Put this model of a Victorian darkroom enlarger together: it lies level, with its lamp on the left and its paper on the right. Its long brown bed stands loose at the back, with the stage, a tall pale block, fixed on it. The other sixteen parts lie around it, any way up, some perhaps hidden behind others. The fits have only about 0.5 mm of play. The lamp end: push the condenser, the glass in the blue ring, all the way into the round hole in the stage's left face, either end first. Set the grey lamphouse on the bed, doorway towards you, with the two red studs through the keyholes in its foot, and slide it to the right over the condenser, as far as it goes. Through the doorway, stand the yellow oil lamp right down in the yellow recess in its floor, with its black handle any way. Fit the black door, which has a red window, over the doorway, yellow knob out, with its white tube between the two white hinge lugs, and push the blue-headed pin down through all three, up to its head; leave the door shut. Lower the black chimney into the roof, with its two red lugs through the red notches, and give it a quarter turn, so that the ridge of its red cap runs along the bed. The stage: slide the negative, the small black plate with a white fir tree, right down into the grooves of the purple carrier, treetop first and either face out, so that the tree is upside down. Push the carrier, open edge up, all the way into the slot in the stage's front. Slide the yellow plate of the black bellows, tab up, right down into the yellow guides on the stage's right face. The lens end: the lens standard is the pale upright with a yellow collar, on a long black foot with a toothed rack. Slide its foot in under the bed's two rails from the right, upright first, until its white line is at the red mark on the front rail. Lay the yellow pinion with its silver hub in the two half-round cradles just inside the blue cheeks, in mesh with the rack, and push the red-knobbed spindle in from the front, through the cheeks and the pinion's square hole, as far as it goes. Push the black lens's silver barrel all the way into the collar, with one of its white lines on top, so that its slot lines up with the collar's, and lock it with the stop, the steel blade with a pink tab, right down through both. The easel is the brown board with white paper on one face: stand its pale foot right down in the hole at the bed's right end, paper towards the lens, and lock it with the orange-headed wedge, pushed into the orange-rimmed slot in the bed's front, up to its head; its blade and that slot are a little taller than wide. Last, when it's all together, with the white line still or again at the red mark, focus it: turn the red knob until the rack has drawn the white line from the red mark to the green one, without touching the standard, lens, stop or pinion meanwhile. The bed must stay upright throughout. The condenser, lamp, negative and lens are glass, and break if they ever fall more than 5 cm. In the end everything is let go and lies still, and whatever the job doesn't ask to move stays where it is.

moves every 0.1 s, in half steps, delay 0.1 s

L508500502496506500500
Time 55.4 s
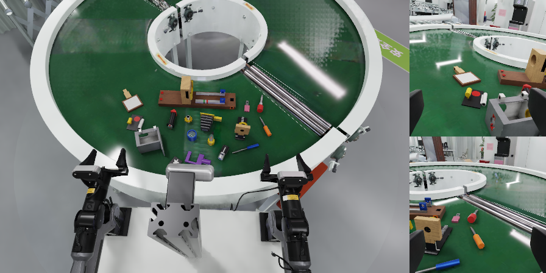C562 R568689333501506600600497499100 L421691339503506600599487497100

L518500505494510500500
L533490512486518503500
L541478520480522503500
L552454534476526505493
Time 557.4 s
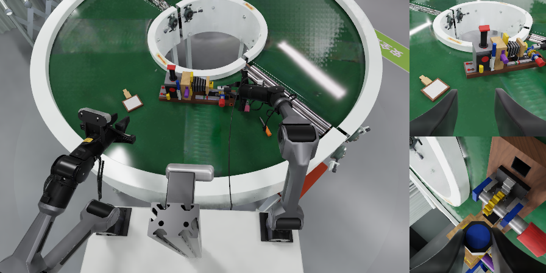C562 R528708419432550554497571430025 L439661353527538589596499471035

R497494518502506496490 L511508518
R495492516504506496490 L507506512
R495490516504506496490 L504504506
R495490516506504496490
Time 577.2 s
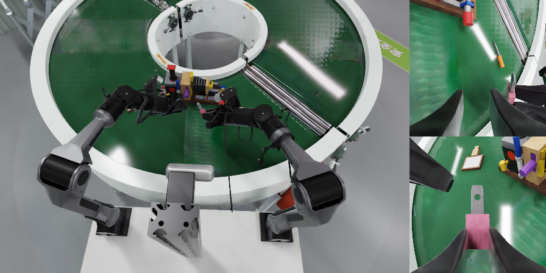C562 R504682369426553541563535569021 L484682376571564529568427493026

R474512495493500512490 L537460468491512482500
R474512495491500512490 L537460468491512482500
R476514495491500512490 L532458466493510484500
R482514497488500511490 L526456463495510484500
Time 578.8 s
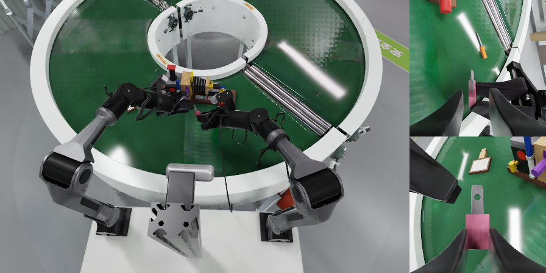C562 R499684368423550540561540568021 L490677372578559523561421493026

hold
hold
hold
hold
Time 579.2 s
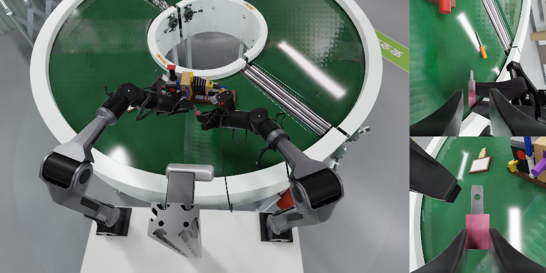C562 R499684368423550540562540568021 L490677372578559523561421493026

L508514504
L516524507498500502500
L514524509
L518528509
L519524511
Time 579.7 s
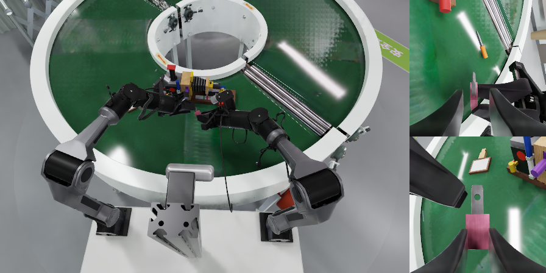C562 R499683368423550540562540568021 L492679373578559522562422493026

L518522509
L518520509
L516516509
L516516507
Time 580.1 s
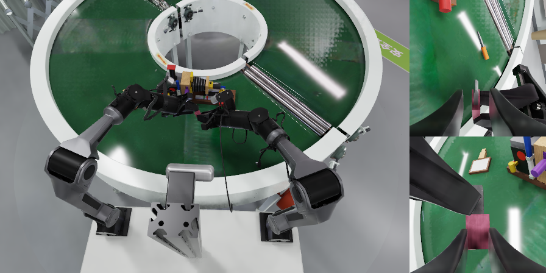C562 R499683368423550540562540568021 L494681374578559522562422493026

L516514507
L512510507
L508508506
L506504506
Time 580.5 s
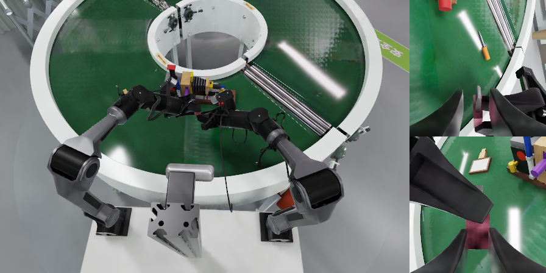C562 R499683368423550540562540568021 L496683374577560521562422494026

L504502504
L504502504
L504502504
L502502504
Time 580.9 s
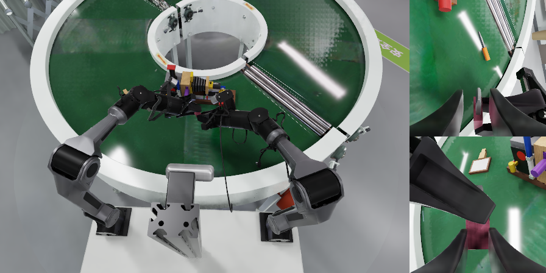C562 R499683368423550540562540568021 L497683375577559522562422494026

L500500502500498500474
L500498502500498500474
L500498500500500500489
L498500500500500500493
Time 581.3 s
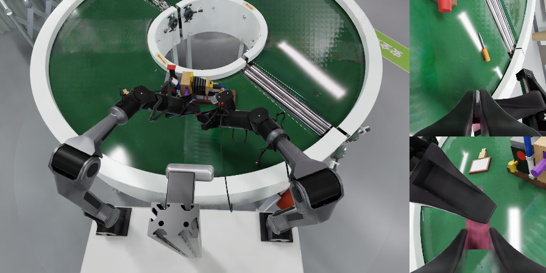C562 R499684368423550540561540568021 L497684375577559522562422494007

L498500500500500500493
L500500500500500500493
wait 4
R500498500500500500515
R500498500500500500515
R500498500500500500512
hold
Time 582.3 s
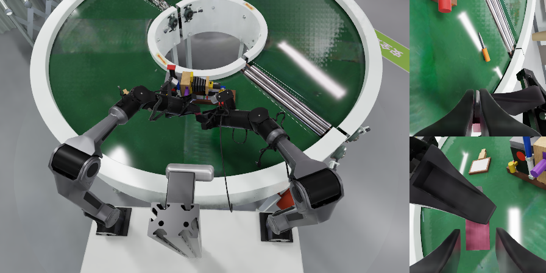C562 R499683368423550540562540568034 L497684375577559522562422494007

hold
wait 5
R512494493
R523486489
R541476480
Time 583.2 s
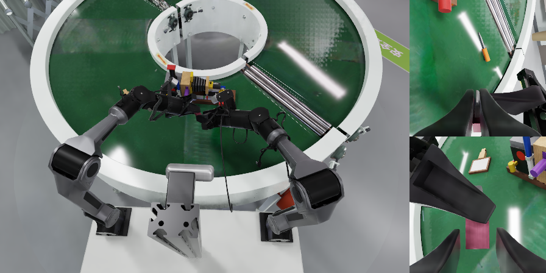C562 R500683368423550540561540568034 L497684375577559522562422494007

R553470471
R566464465504506496500
R576460462508510492500
R582468464513520487500
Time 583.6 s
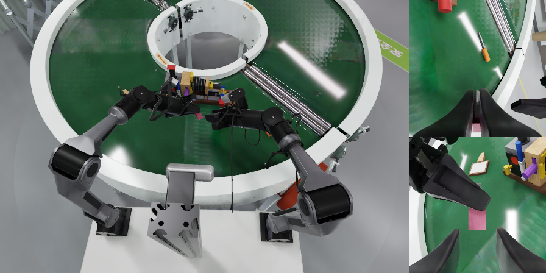C562 R509675364424549543563537569034 L497684375577559522562422494007

R583480468515526485500
R561496481512524489500
R566500489511530487500
R576502494511536485500
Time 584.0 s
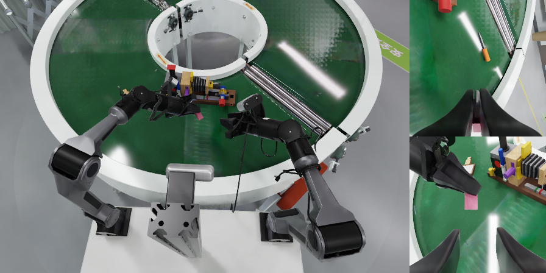C562 R520669356432550553570526566034 L497684375577559522562422494008

R586500496513544483500
R590498500515546483500
R588494508517548485500
R589490514519548487500
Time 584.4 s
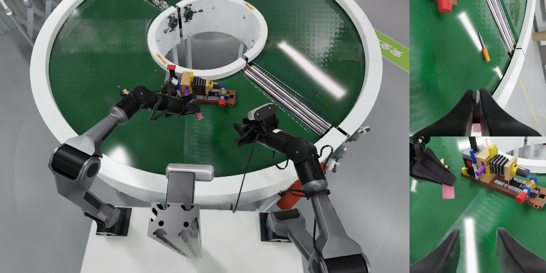C562 R532668351448551568583514553034 L497684375577559522562422494008

R563492521516536491500
R555486525518532493500
R551480526520528493500
R551476528522528493500
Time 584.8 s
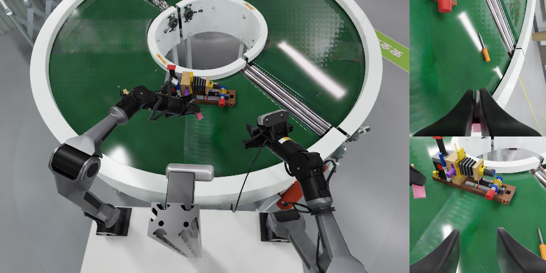C562 R542666349463550579592507539034 L497684375577559522562422494008

R549470526526528493500
R549464526528528493500
R539466524526520495500
R527470523524514495500
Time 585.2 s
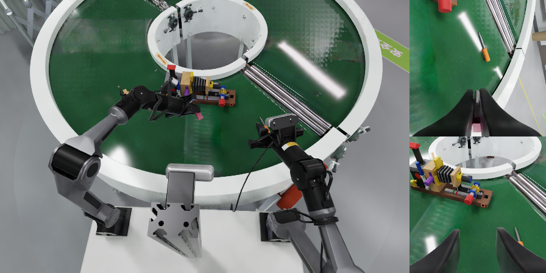C562 R549664348476545586597502526034 L497684375577559522562422494008

R517474521522508493500
R513478523520506495500
R507478526518504495500
R501480528516502495500
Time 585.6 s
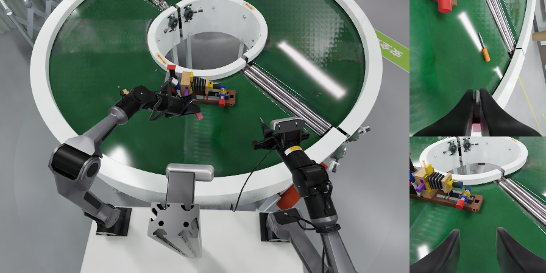C562 R552662347480541589598501522034 L497684375577559522562422494008

R501482530516500495500
R499482530516500495500
R500482532516500493500
R501482528514502495500
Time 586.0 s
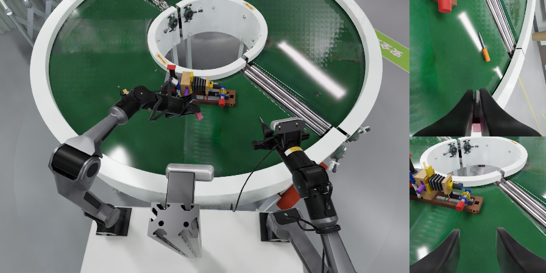C562 R552661347480540590598500522034 L497684375577559522562422494008

R499484522510500498500
R499486514508500500500
R496488508506500500500
R500490504
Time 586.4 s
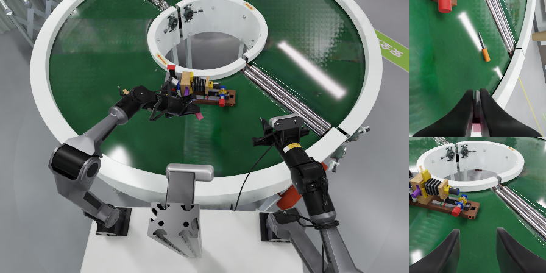C562 R552660350481537591598497521034 L497684375577559522562422494008

R500494502
R500496500
hold
hold
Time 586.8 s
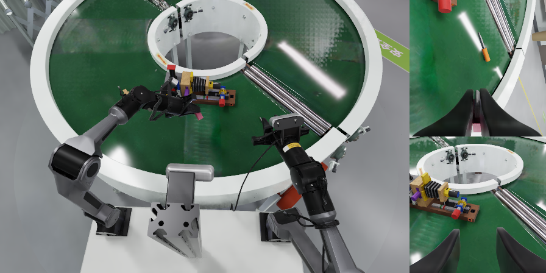C562 R552660350482536591598497521034 L497684375577559522562422494008

hold
hold
L498502502498498500493
L496502502496496500493
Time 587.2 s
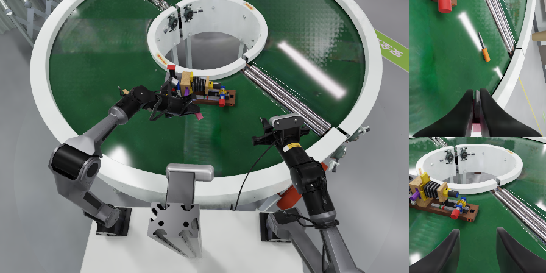C562 R553660350482536591598497521034 L497684375577559522562422494008

L494504502494494500493
L494504502492492500493
L494506504490490500493
L494506506488488501493
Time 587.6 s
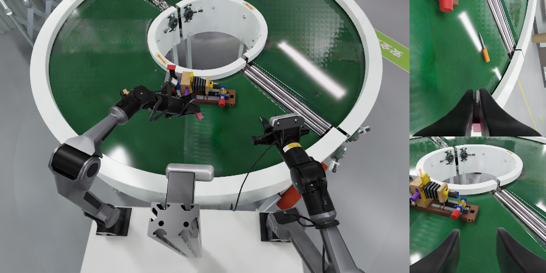C562 R552659350482536592598497521034 L497684375577560522562421497008

L494506508486486501493
L494508508486486501493
L496508510486486501493
L496508510486484501493
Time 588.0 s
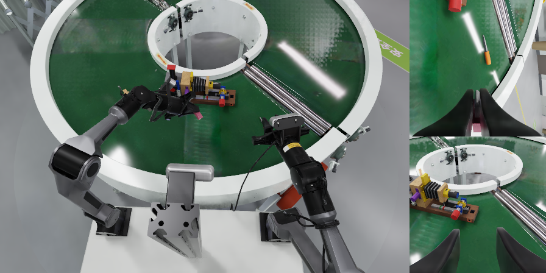C562 R552659350482536592598497521034 L496685376576561523562421507008

L496508510484484499493
L496508510484482499493
L496506510484482499493
L496506510484482501493
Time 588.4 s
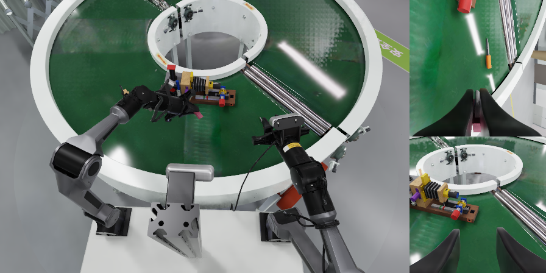C562 R552659350482536592598497521034 L496686377574563524560422519008

L496506510484482501493
L496506510486482501493
L497506512486482499493
L497506512486482499493
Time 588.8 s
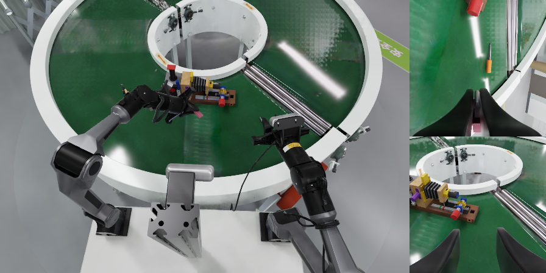C562 R552659350482536592598497521034 L495687377572565525557424532008

L495506512486480499493
L494506510486480501493
R492502504498496496500 L495506512486480501493
R482504509498492492500 L495506512486480499493
